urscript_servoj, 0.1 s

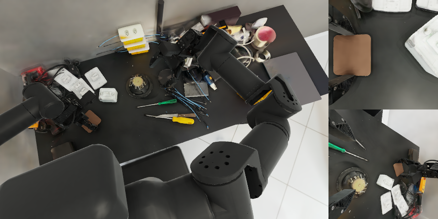R joints -32 -58 37 -91 -19 4 79, 426 -202 182, -12 70 -70, 98 17 1, 105. L joints -70 35 -96 -92 76 72 9, 379 175 -4, 0 0 -100, -84 -54 0, 91. Camera 105 -143 887, 24 -8 -97, -31 -95 0
servoj([-0.5591, -1.0107, 0.6532, -1.5924, -0.3241, 0.0698, 1.3784]) # right
rq_move(7) # right
servoj([-1.2186, 0.6121, -1.6694, -1.6021, 1.3320, 1.2644, 0.1485]) # left
rq_move(40) # left

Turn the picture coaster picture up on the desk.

rq_move(8) # right
servoj([-1.2635, 0.6065, -1.7254, -1.6007, 1.3847, 1.2336, 0.1655]) # left
rq_move(62) # left
